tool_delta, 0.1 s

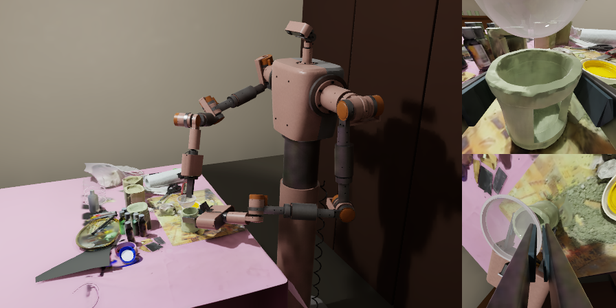R -162 761 1620, -9 94 -33, 25 35 90, 5. L -155 832 1579, -84 21 50, 51 -1 86, 69. Camera 892, 0 34 94, 100 0 0

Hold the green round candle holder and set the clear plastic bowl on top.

R497502504500500500496 L500500500500500500495
